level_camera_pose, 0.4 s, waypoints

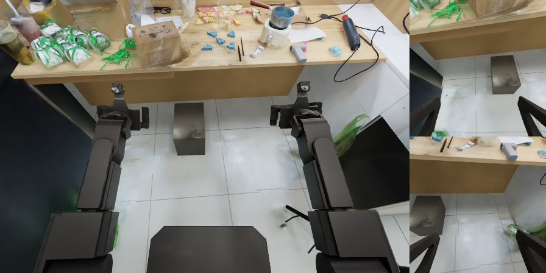R 286 476 394, 8 52 85, 99 -13 -2, 99. L -251 487 388, -11 55 83, 99 13 5, 99. Base. Camera 542, 1 86 51, 100 -1 0
R571619349508552585599487498099 L437622347489555583599513505099 B500500500

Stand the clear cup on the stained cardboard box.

R571617349508551586599487499099 L437620347489554583599514504099
